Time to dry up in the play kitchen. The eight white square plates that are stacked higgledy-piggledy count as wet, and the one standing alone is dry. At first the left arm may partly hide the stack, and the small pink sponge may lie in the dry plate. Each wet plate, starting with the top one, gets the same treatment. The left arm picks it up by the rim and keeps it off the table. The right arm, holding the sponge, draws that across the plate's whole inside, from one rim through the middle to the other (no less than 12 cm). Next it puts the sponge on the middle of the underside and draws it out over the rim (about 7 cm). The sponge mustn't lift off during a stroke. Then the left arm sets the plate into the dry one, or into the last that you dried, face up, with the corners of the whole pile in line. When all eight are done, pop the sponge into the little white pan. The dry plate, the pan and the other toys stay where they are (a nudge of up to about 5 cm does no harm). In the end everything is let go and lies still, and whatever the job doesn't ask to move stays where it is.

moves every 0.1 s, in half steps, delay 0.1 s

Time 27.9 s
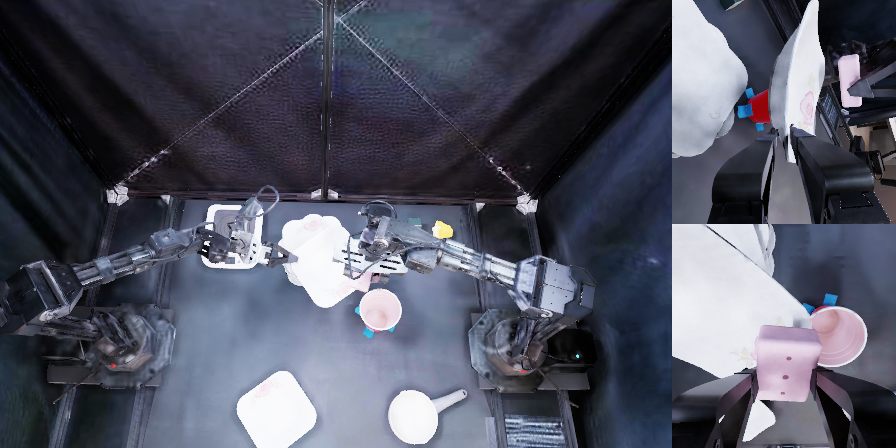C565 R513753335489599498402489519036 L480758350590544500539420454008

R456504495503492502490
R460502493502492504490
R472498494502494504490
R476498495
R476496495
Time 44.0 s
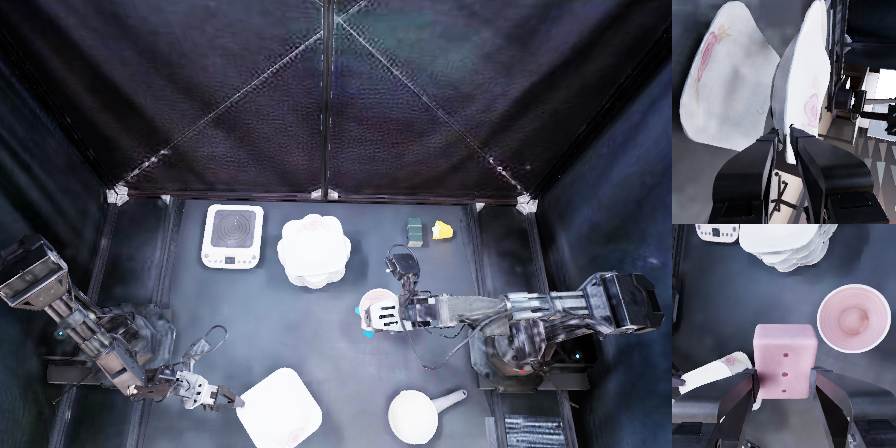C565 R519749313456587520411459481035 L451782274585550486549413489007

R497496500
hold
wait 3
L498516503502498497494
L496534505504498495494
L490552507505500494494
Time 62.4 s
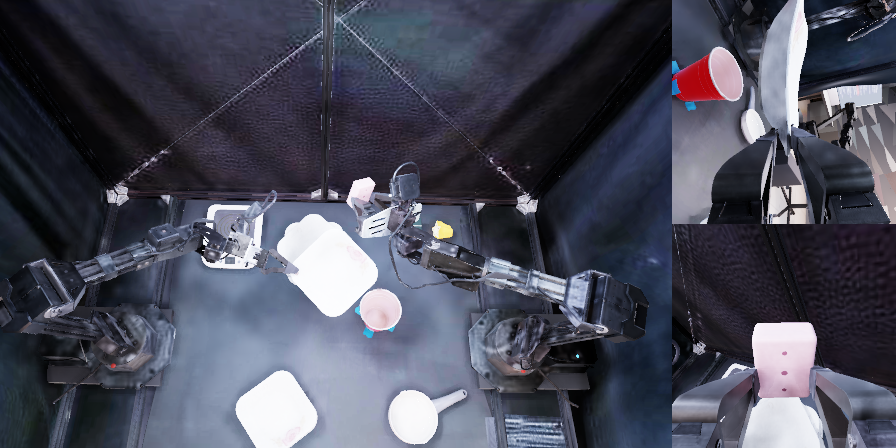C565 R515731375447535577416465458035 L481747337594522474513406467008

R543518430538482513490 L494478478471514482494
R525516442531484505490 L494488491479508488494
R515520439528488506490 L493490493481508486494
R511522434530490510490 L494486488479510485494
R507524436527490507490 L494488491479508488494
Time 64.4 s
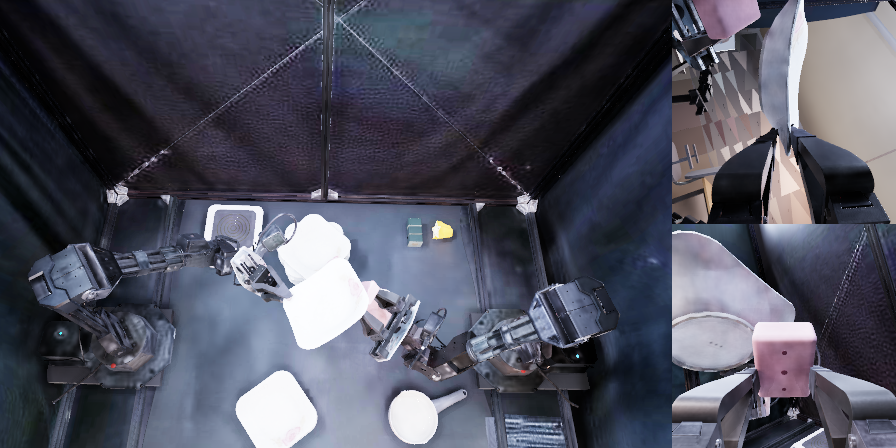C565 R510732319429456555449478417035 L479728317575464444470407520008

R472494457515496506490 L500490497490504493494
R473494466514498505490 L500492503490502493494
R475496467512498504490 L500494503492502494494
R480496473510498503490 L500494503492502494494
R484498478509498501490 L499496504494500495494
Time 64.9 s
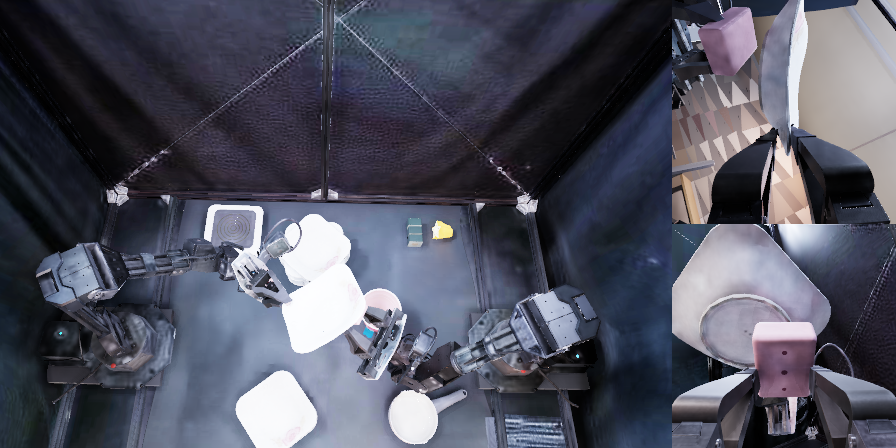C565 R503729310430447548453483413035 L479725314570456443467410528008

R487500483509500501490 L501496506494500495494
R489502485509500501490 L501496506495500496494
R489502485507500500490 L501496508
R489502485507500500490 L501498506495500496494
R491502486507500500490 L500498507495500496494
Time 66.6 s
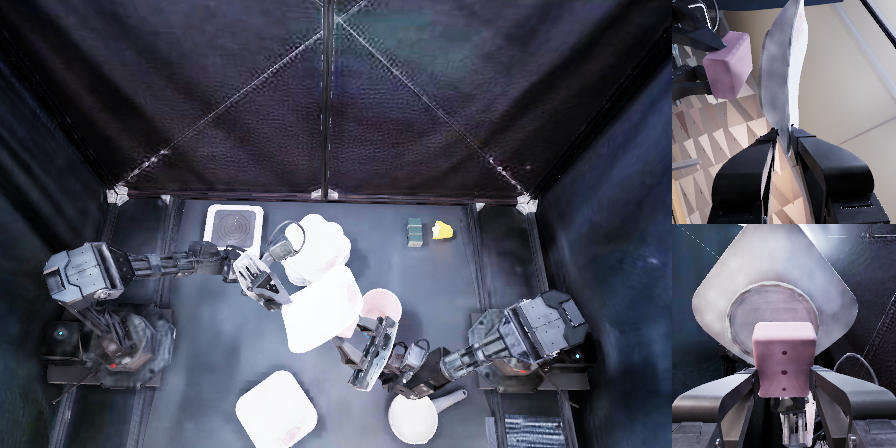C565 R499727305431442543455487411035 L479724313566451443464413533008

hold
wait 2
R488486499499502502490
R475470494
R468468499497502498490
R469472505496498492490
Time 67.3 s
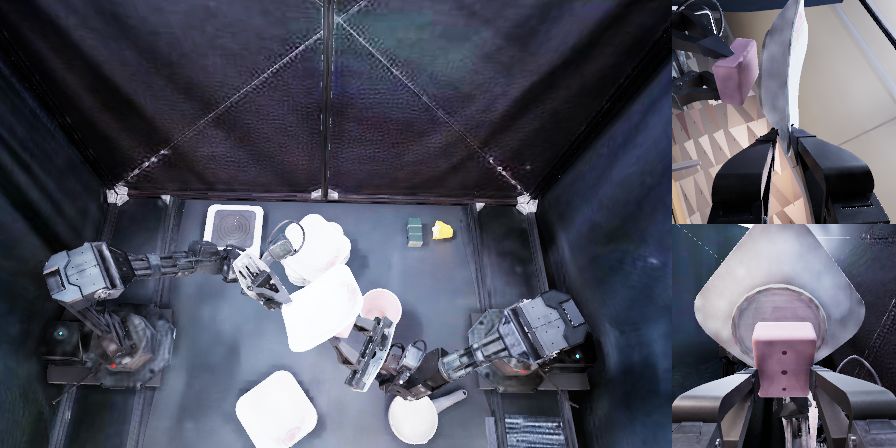C565 R497726304431443544454488412035 L479724313567451444464413533008

R483474507494498488490
R494468505489496487490
R506464505490498490490
R513460499493498493490
R521454491493496490490
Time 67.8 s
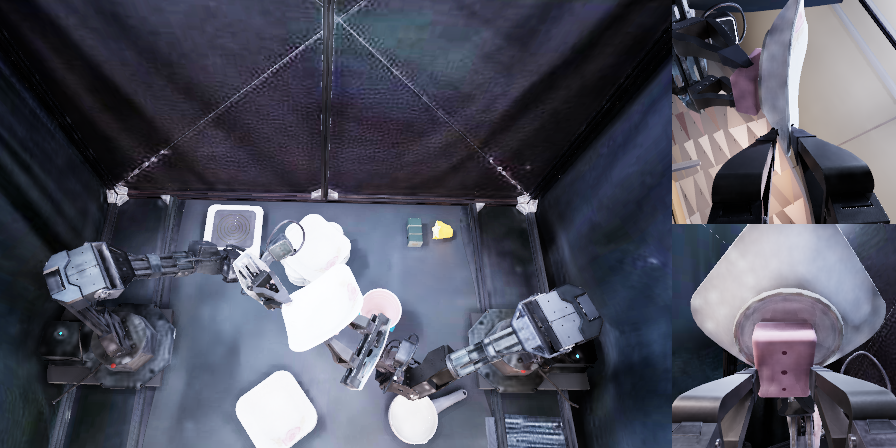C565 R494722304425453545454489412035 L479724313567451444464413533008

R528448488492496487490
R537440487489494482490
R538434488486494478490 L501504498
R539424491485492477490
R535420496482494477490
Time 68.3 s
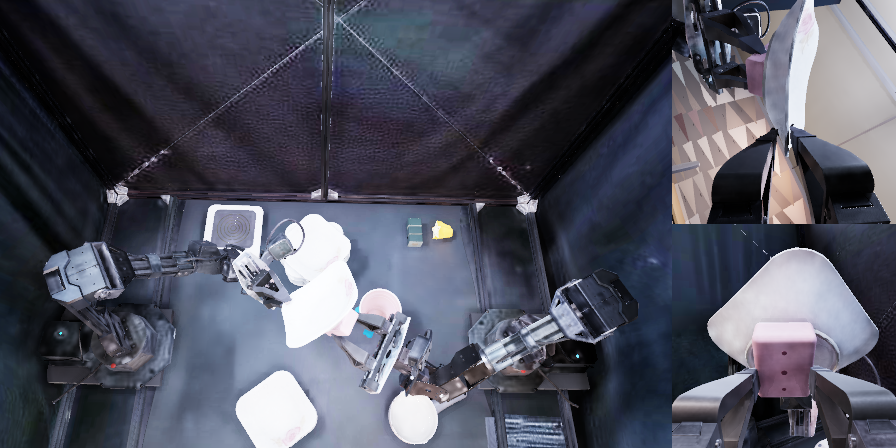C565 R500714301416470545455492411035 L479724314567451444463413533008

R525418506479496478490
R518416513479498478490
R510412517482498484490
R506406519484498491490
R508406520487500498490
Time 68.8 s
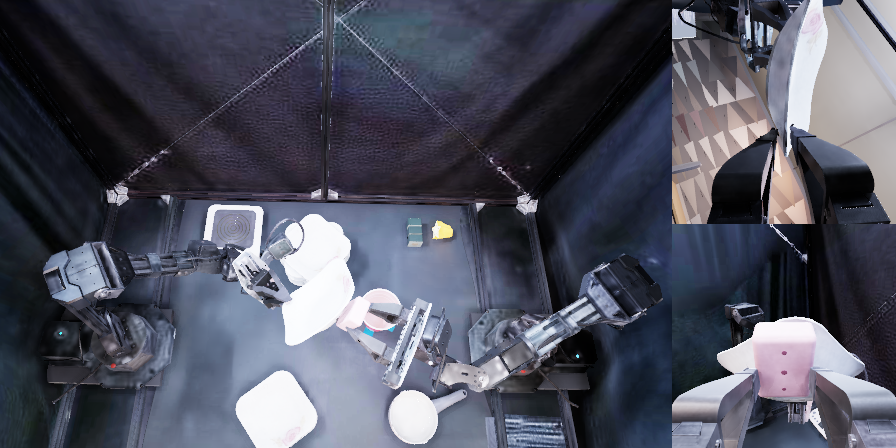C565 R504700301411492545456492411035 L479724314567451444463413532008

R510408520492502501490
R523438512481508496490 L493512485500496510494
R535462503469514492490 L486526475501490518494
R533496499462508487490 L475542460504486528494
R524518495462500487490 L468550452505484531494
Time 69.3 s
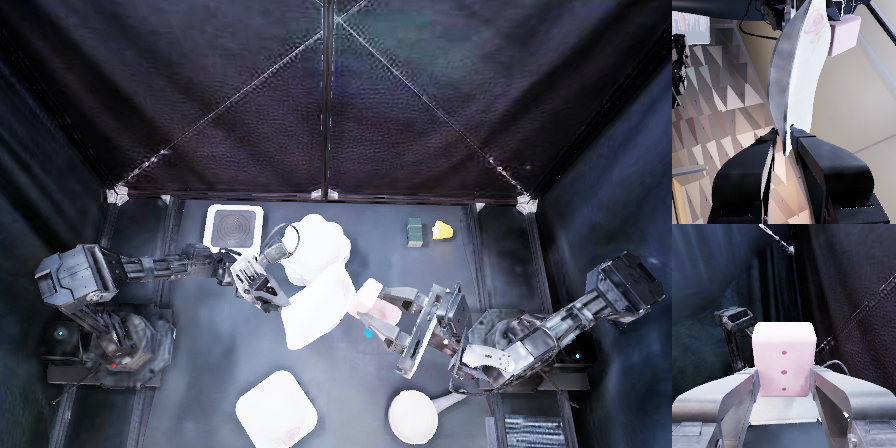C565 R509688304413505549451482415035 L478728312573458446470409531008

R513516499474498491490 L475536467505486521494
R509524504475496494490 L475538467508488520494
R506534509472494494490 L470546466511486523494
R505538511474494496490 L471548464511488523494
R502546514473498493490 L471552462511490523494
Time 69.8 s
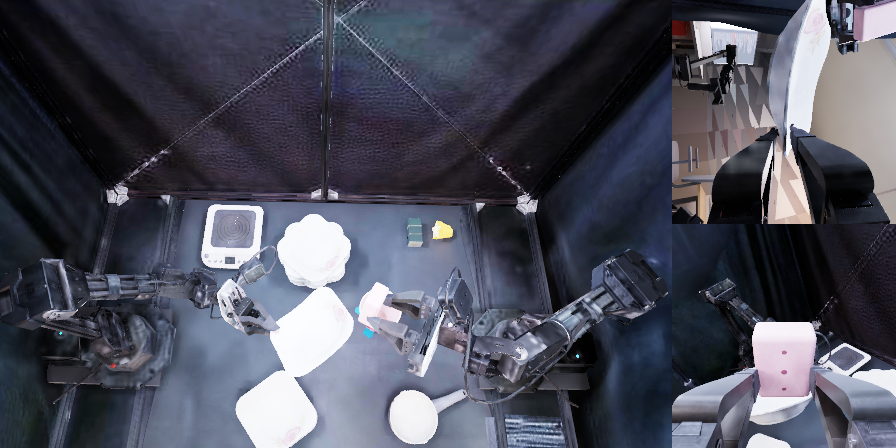C565 R513695303413523543451467419035 L472739303585478452487403523008

R503552512471500492490 L469558460512490524494
R503550512471500492490 L468558459514490522494
R505552514471504492490 L467560456515492523494
R504552515471506492490 L465564457517494525494
R502552514473506490490 L466562458517496525494
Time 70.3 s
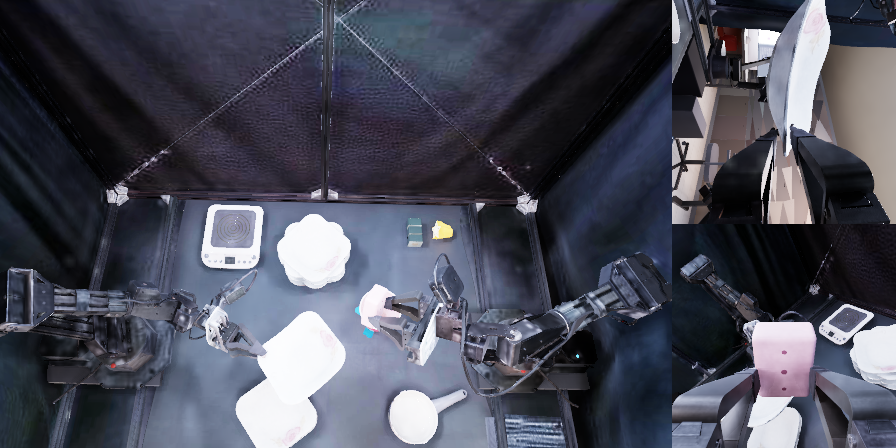C565 R515707305415538536449455427035 L464751294590499456504401511008

R502556514471508489490 L466566458516498526494
R504556515472510487490 L467566456516498526494
R505554514474510488490 L467564456514498525494
R503554512477512488490 L466564455511502525494
R503548512477512488490 L468560459508502526494
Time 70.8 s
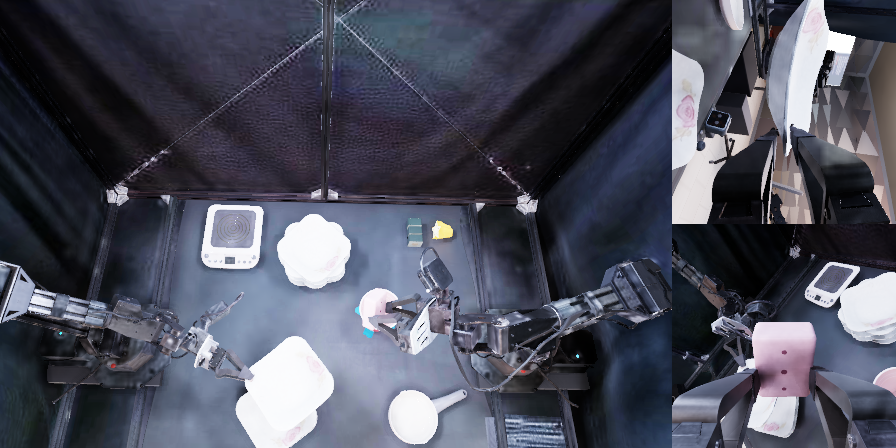C565 R516719307422553532440447441035 L457765284589521458523403499008

R501544513481510489490 L472556467508502523494
R499540514485510489490 L477546474506502519494
R497526510490506493490 L486532482503502512494
R497524510492508494490 L488526486503502510494
R497528510490508493490 L489526487503502510494
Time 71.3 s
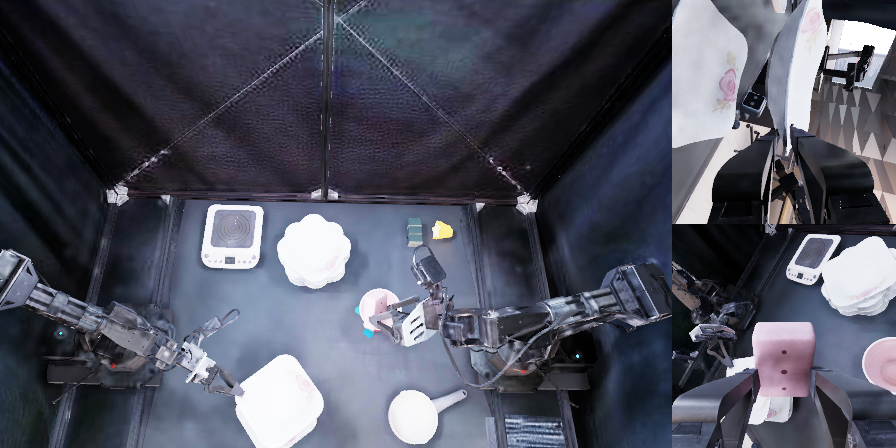C565 R518727308428563529432445451035 L451773278584534459535407495008

R499528509490508493490 L489524485504504508494
R497522510492508494490 L489524487504504508494
R496520509492508494490 L491522491504504508494
R496520509494506495490 L493522490504504508494
R497518510494506495490 L493520490504504508494
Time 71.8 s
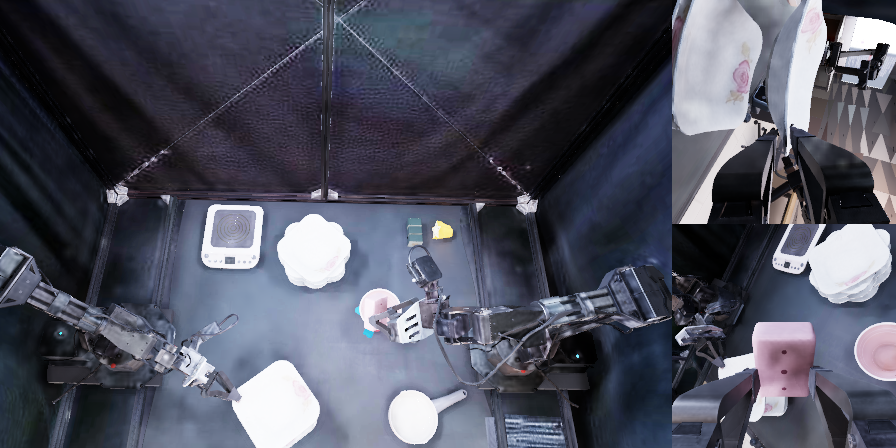C565 R518731309432569527428445458035 L449776276582539458540409493008

R497516510494506495490 L492518487504504505494
R496510509497506498490 L496514492
R494508508 L497510493
R493502507 L501508498
R493502507 L500508497
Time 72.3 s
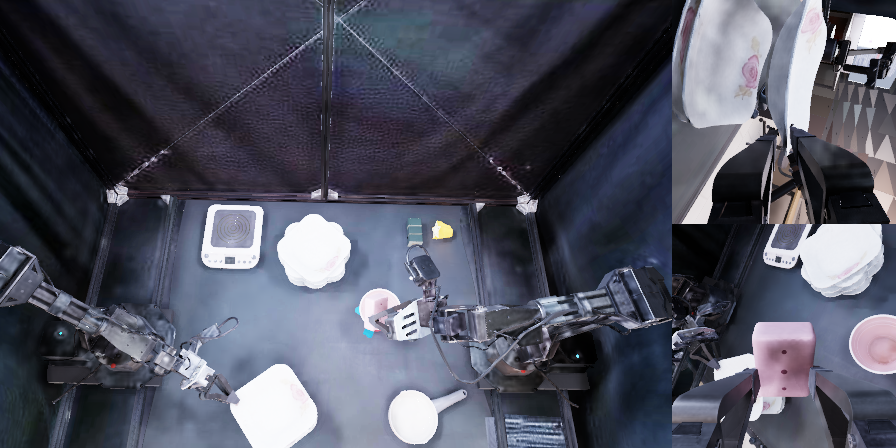C565 R519734309435571526425446461035 L448778275580542457543410493008

R494500505 L500508497
R494500505 L500508497
R495500506 L498506499
R496498505
R499498504
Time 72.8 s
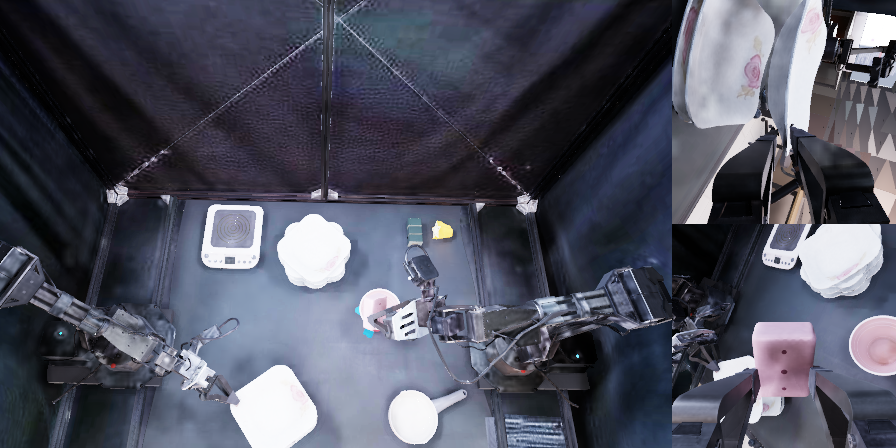C565 R518734310435571527425446462035 L448779275580542457543410491008

hold
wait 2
L503516500
L505530496501500498494
L507544497501498496494
L504546495
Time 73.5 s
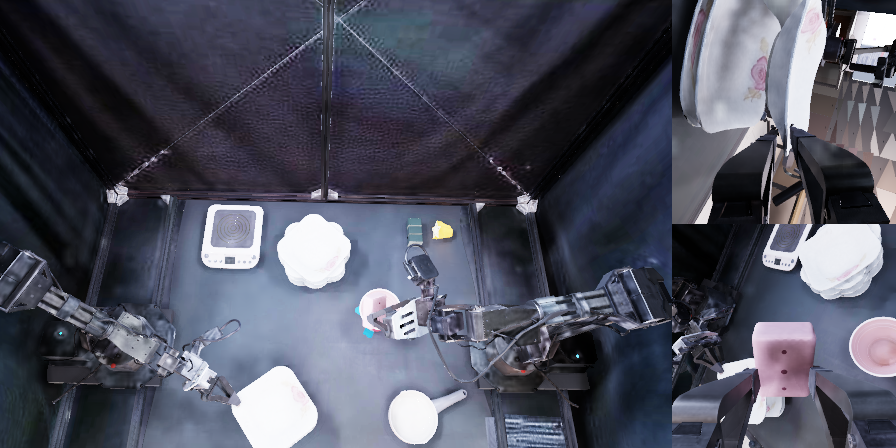C565 R518734310435571527425446462035 L449783275580542458542410490008

L502536497501500496494
L501532498
L500528500
L499526502
L499518502
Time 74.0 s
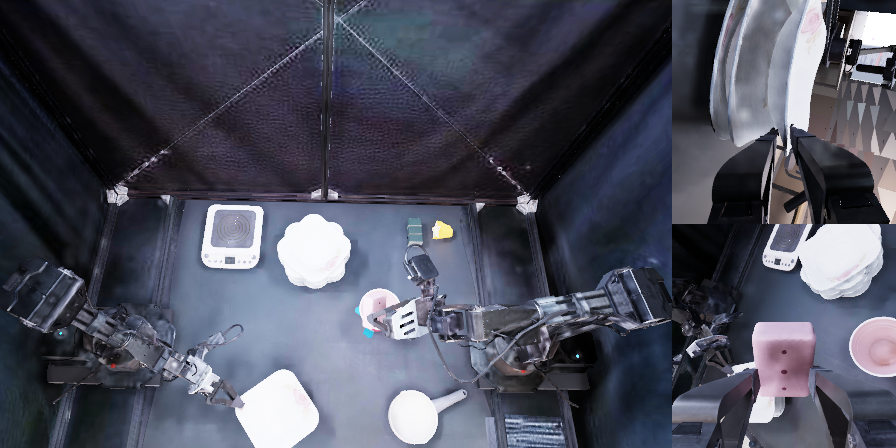C565 R518734310435571527425446462035 L449791274581541458541409490008

L499516502
L499514502
L498514503
L498512503
L498512503
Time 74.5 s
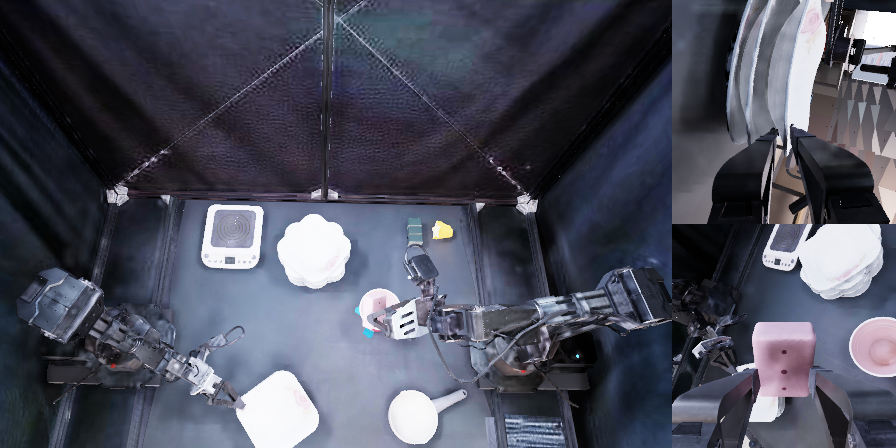C565 R518734310435571527425446462035 L449794274581541457541409490008

L498506503
L496504502
L496502502
L496500502
L496500502
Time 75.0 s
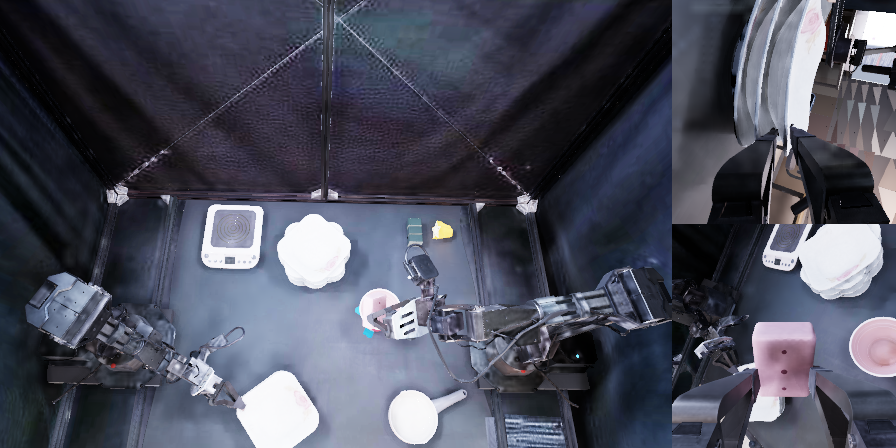C565 R518734310435571527425446462035 L449795274581540457540409490008

L496500502
hold
hold
hold
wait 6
R500510503495502496490 L502500501500500500514
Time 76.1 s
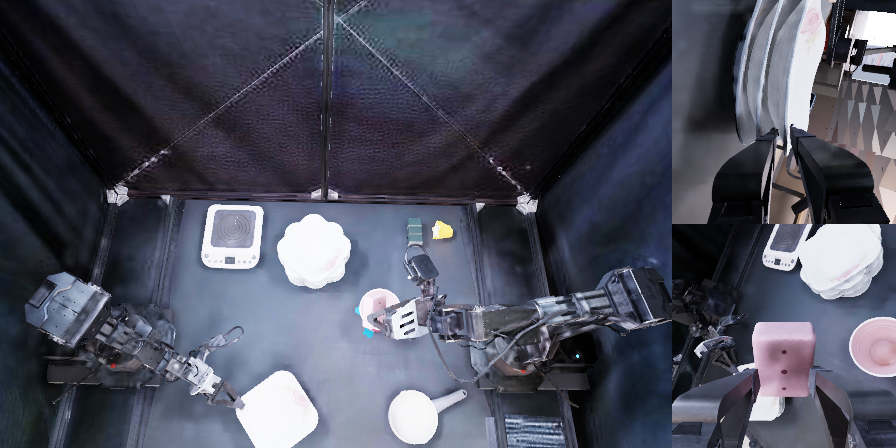C565 R518734310435571527425446462035 L449795274581541458540409490008

R502520504493506493490 L503496500498500499508
R504534505487510488490 L493498503500500500505
R505542506485512484490 L488498503
R507548507481514481490 L475502507
R509552509481516479490 L465504507
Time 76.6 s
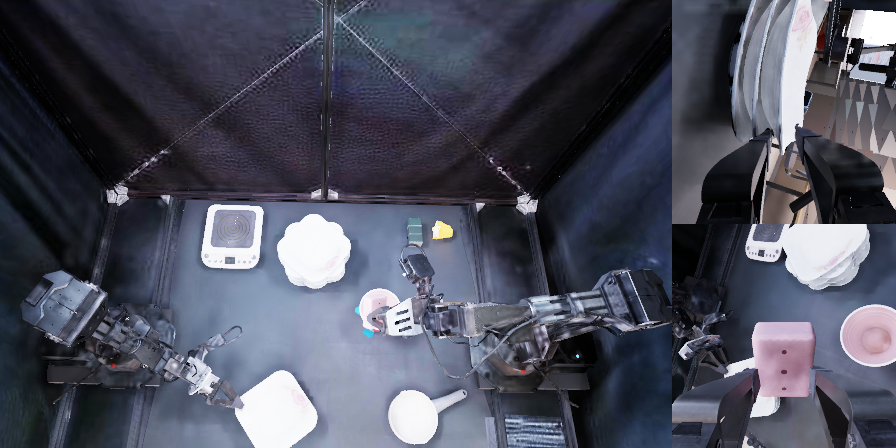C565 R519740311442577525419449470035 L448794274581540457539409490016

R509552509479518478490 L463496507
R509552509479518478490 L464490509
R509550509479518478490 L470482510502498501507
R508550506479518478490 L476476510502498504507
R508548506480518476490 L490476520500496503505
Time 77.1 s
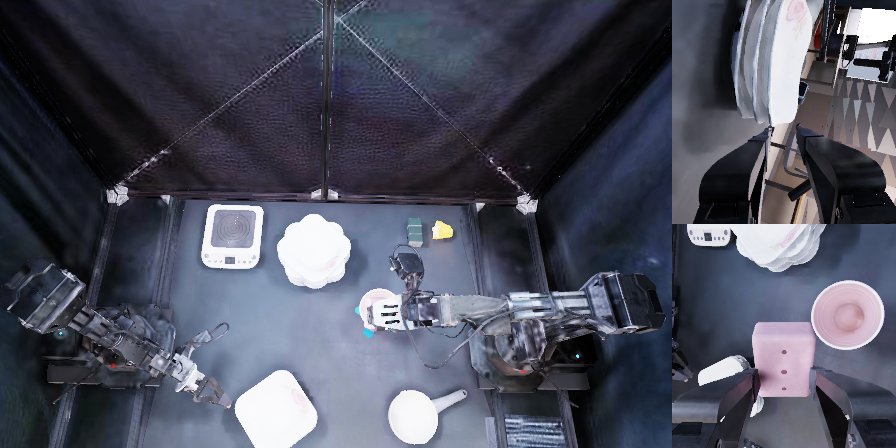C565 R521751313459589519409461488035 L441790275582538457538408491020

R508546506480518476490 L502478531
R508544506482516477490 L523488554503492502500
R509540504484516478490 L537496571505488504500
R506526502489510485490 L534500555506490502500
R504522501489508487490 L536498553506492502500
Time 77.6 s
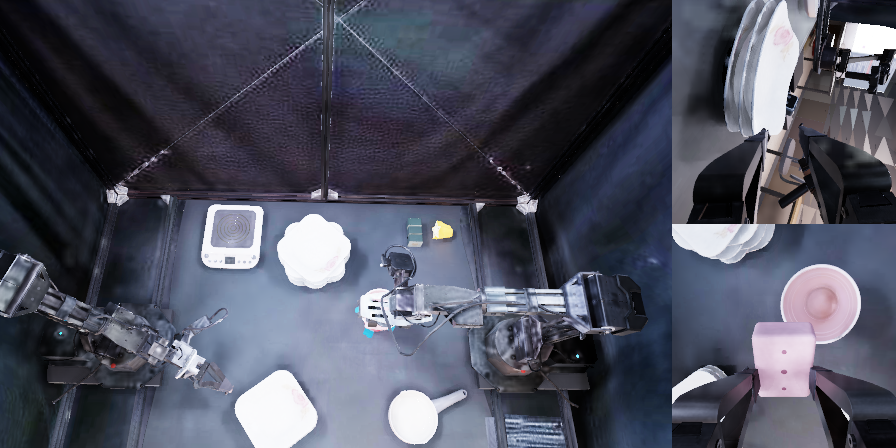C565 R523761315477597512403476503035 L443786284584539461539408493022

R504520501489508487490 L540496554504494501500
R506522502489510487490 L547496569504490501500
R503518502491508489490 L543496573503490500500
R503514500493506490490 L539496575502490501500
R503512500493506490490 L539494583502488501500
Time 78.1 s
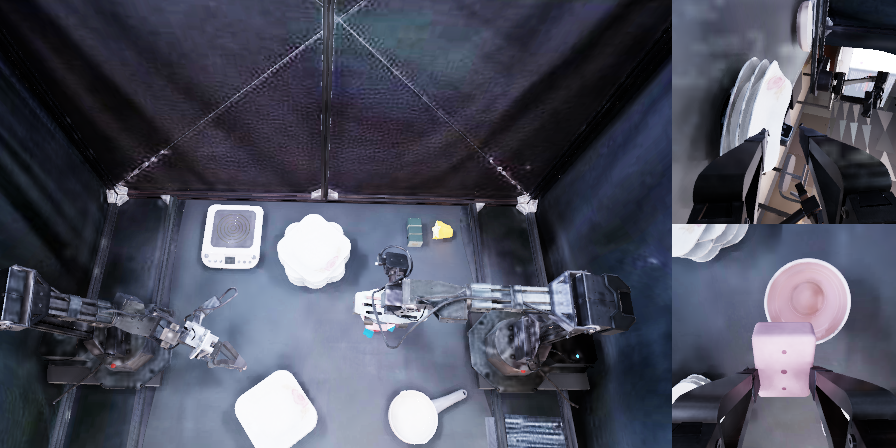C565 R523766316486599507401486510035 L451785296586539467539408493022

R503506500495504494490 L529496556502492501500
L519498559502492501500
L515496568502490501500
L517494592500486500500
L513496567500490500500
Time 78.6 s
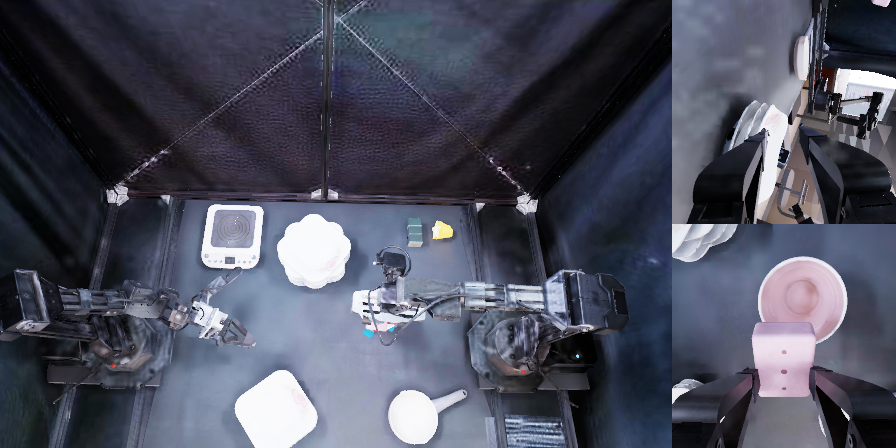C565 R524768316490599505401489512035 L455784310588539473539408494022

L512496568500490500500
L513494574499490502500
L511494594502484501500
L509496573502488501500
L508496570500488500500
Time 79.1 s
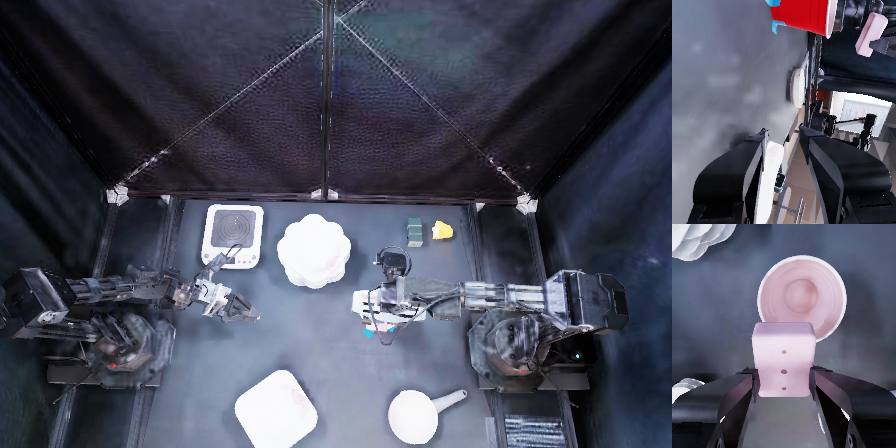C565 R524767316490599504401490512035 L457782324590539480539408496022

L511494577500488500500
L509492596500486500500
L508494575500488500500
L506494574500488500500
L508494580500488500500
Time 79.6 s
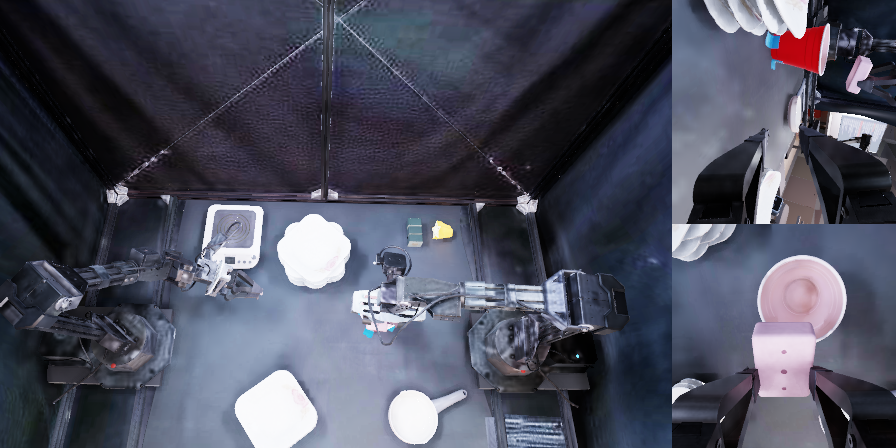C565 R524767316490599504401490512035 L458781338591539486539408498022

L508492597500484500500
L508494575500488500500
L505494571500488500500
L505494571501490498500
L505494575501488498500
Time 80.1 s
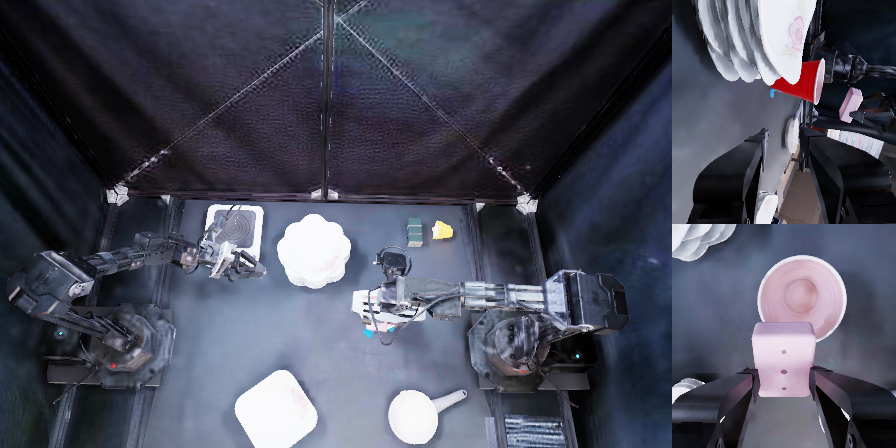C565 R524767316490599504401490512035 L459780351592539491539408499022

L503494567500490500500
L504494552500490500500
L501494546500492500500
L502496541500492500500
L501498540500492500500
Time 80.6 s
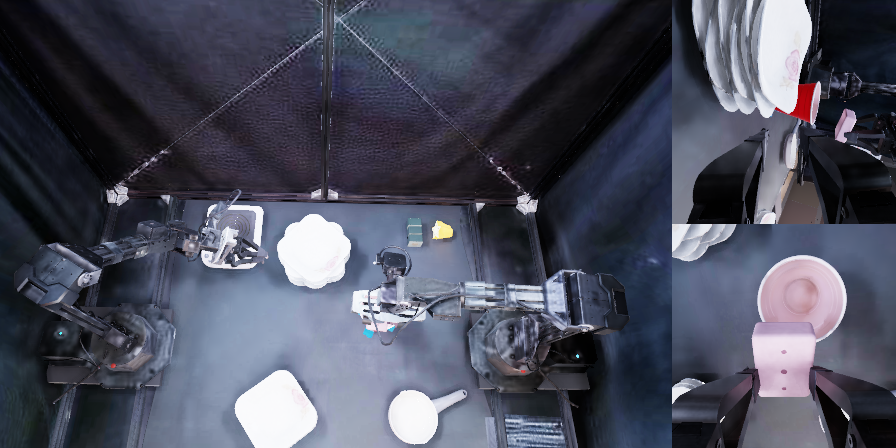C565 R524767316490599504401490512035 L460779360592539495539408500022

L502498538500492500500
L500498537500492500500
L500498537498492499500
L500496537498494499500
L499496532
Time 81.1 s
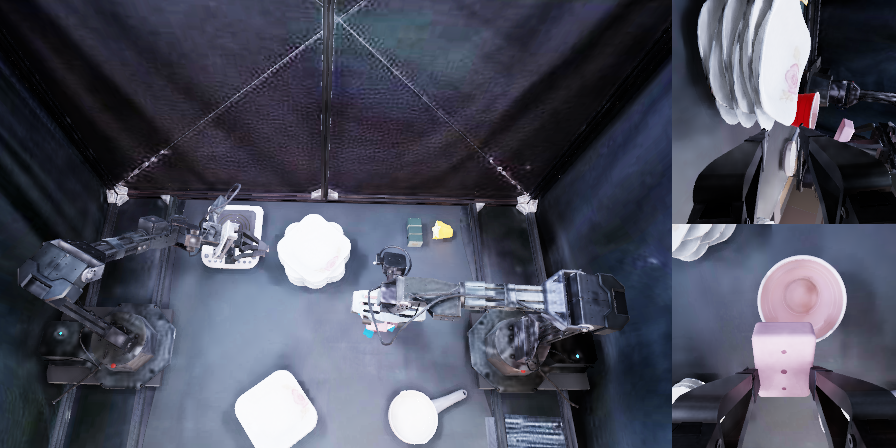C565 R524767316490599504401490512035 L460779364592539498539408501022

L500498524
L500496520
L500496517
L500496517
L500498517
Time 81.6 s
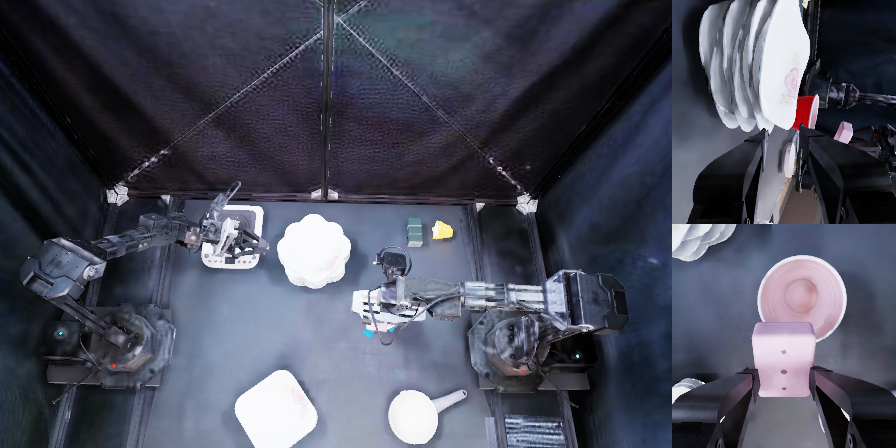C565 R524767316490599504401490512035 L460779365592539498539408501022

L499498514
L500498510
L500500507
L500498503
hold
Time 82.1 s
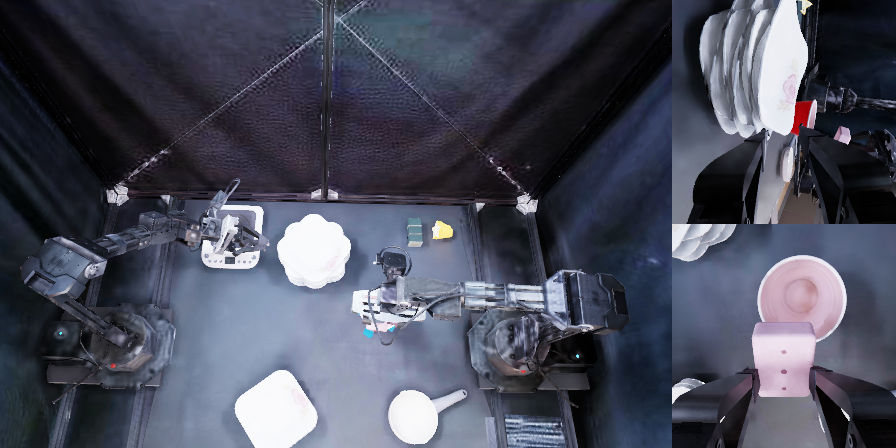C565 R524767316490599504401490512035 L460779367592539499539408502022

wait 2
L506510502501498498500
L512524501502498497500
L521536498502498497500
L525542493
L521534485500500500500
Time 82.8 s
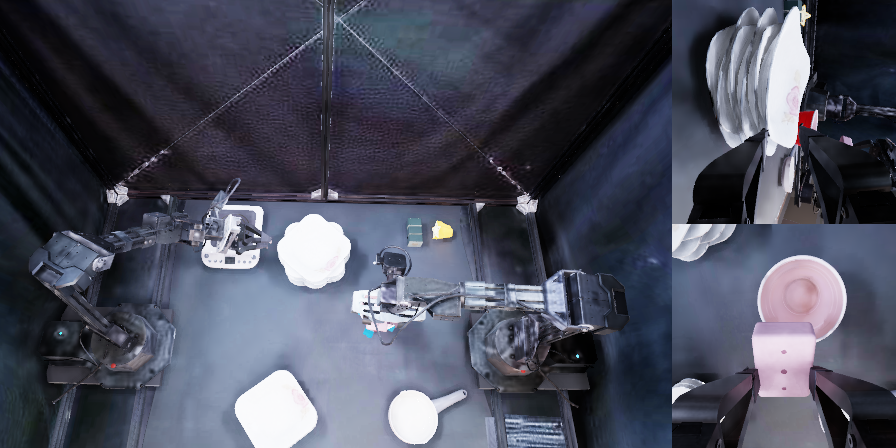C565 R524767316490599504401490512035 L462782370593537503537407502022

L522524486
L524518488
L521516485
L518510489
L519506491
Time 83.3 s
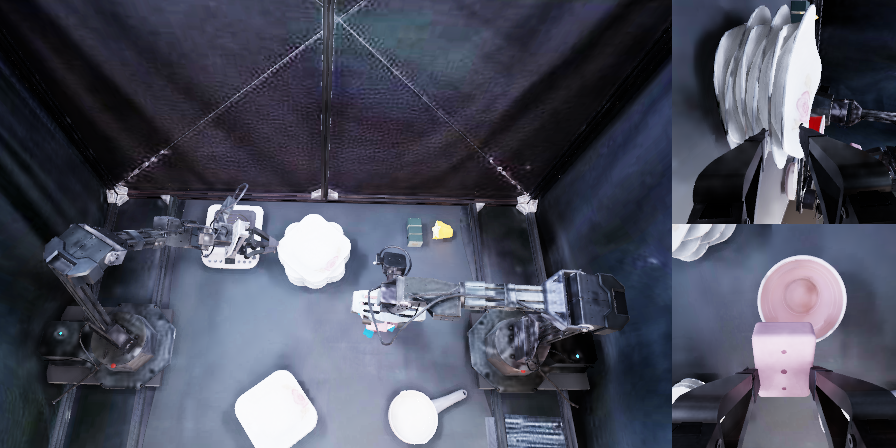C565 R524767316490599504401490512035 L466787370593537504537407503022

L520506490
L521504488
L520504490
L514502491
L508502489
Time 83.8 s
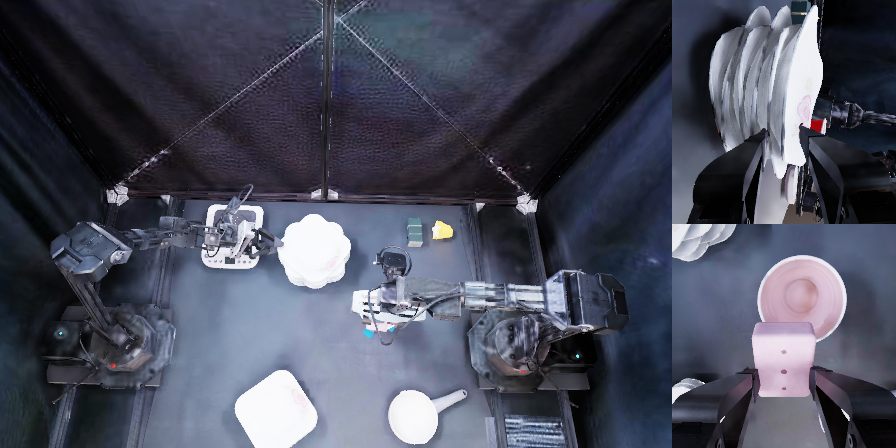C565 R524767316490599504401490512035 L469788370593537504537407503022

L505504489501504498493
L505506489503504500493
L504504488501504498481
L504504488500504500484
L504502488502504501494
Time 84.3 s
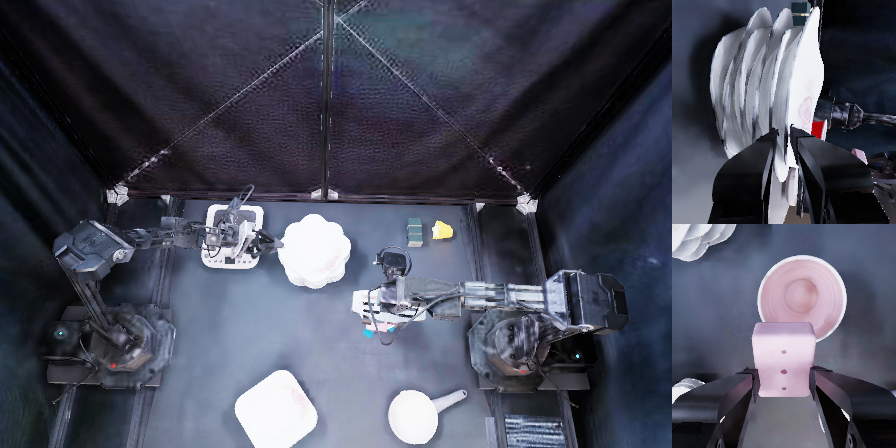C565 R524767316490599504401490512035 L470788370593537504537407503008

L504502488502504501494
L504502488502504501494
L504502488
L504500488
L503500490
L503500492
L501498496
L501500496
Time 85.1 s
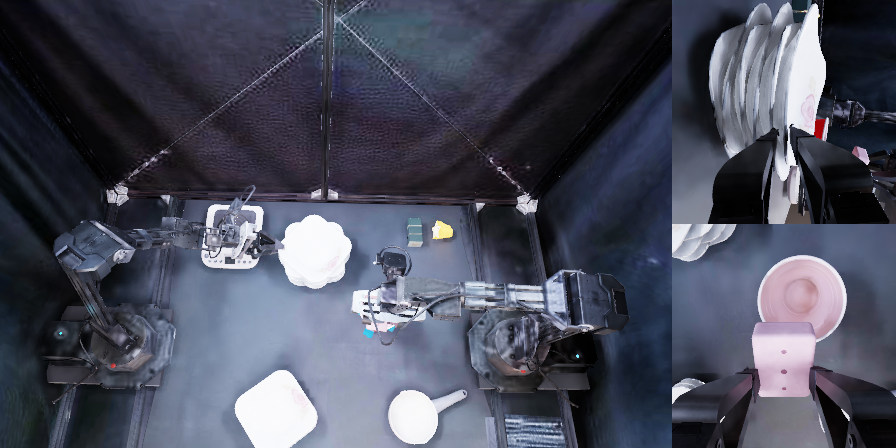C565 R524767316490599504401490512035 L470788369593537503537407502007

L501500496
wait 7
L500486500
L501470498
R491490513 L502444494504502501494
R483478527 L504422495507502500494
R484482525 L501438506507500500494
R475472538497500500490 L509436501518502503494
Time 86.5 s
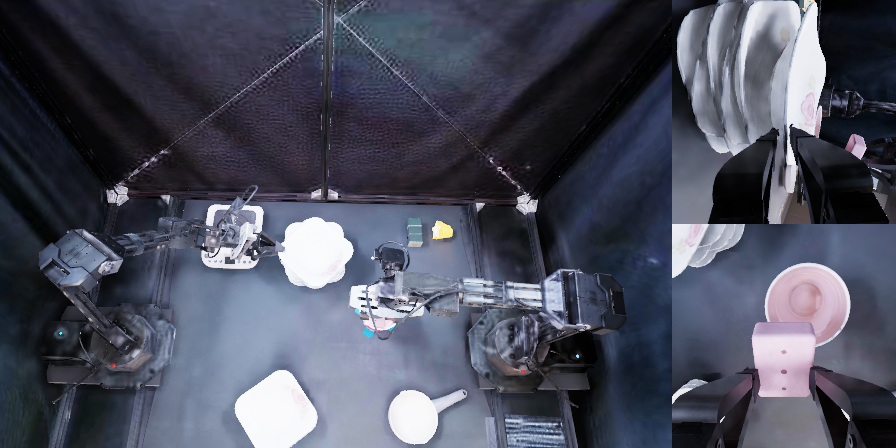C565 R522765318489599504401489513035 L471782365592539500539408500007

R460460555 L515432489525506506494
R451458564 L526422474535510506494
R448462561497500500490 L530424470538512505494
R462474539 L523440482529508501494
R462486525 L520446490523504499494
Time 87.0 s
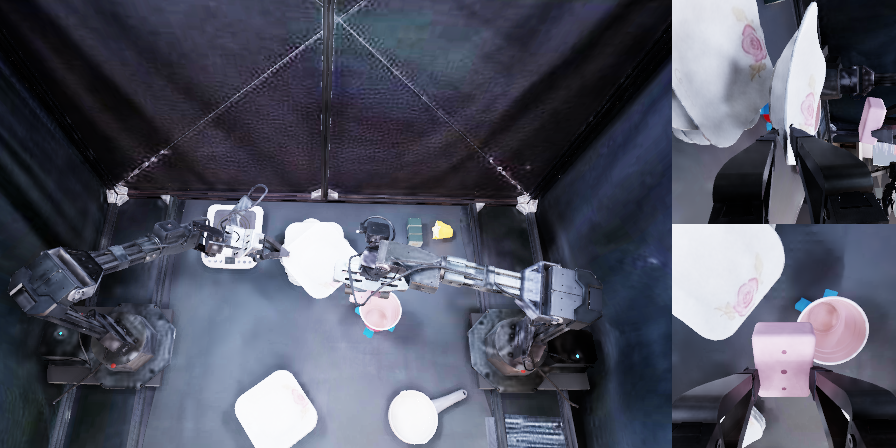C565 R514757330489599503401489513035 L475771357589545498543413477007

R463498513 L517448497521502498494
R465502511 L517450497521502498494
R471502509 L516454499518502496494
R478500506 L512460504512500497495
R482502504 L512460511511498495495
